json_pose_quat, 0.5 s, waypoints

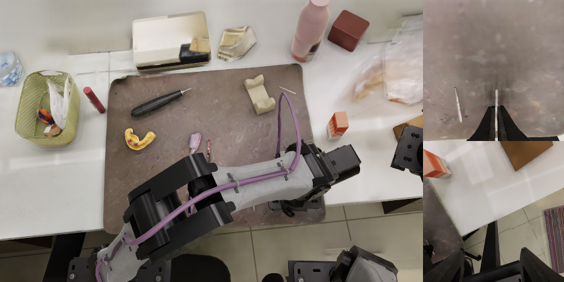R 199 -318 214, 23 -8 -97, -34 -94 0, 46. L 164 -128 26, 0 -1 -100, 2 -100 1, 2. Camera -3 -5 861, 34 5 -94, 2 -100 -5
{"right": {"position": [0.199, -0.318, 0.214], "rotation": [0.020, 0.978, -0.173, 0.119], "gripper": 0.046}, "left": {"position": [0.164, -0.128, 0.026], "rotation": [0.003, 1.000, 0.008, 0.001], "gripper": 0.002}}

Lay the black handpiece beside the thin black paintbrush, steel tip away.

{"right": {"rotation": [0.019, 0.978, -0.173, 0.119]}, "left": {"position": [0.162, -0.126, 0.013], "rotation": [-0.004, 1.000, 0.008, -0.005], "gripper": 0.001}}
